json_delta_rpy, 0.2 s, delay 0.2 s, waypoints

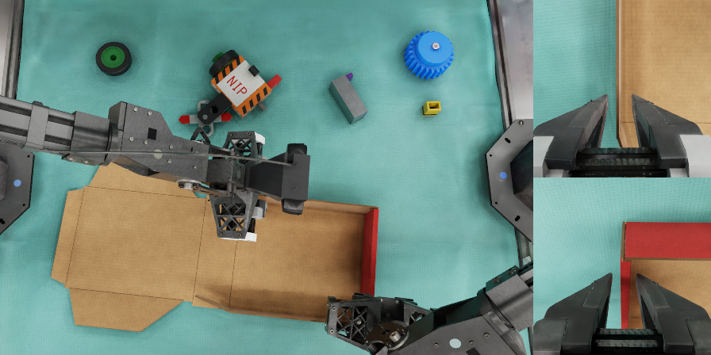R -197 -161 60, 18 -4 -98, 12 99 -1, 21. L -29 0 60, -2 -42 -91, -100 9 -2, 21. Camera -160 13 786, 22 -2 -98, -1 -100 2

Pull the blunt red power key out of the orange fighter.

{"right": {"position": {"x": 42.3, "y": -13.6, "z": 51.6}, "rotation": {"roll": 3.7, "pitch": 4.1, "yaw": -4.0}, "grip": 0.33}, "left": {"position": {"x": 39.7, "y": 14.9, "z": 44.2}, "rotation": {"roll": -4.4, "pitch": -3.4, "yaw": 12.2}, "grip": 0.33}}
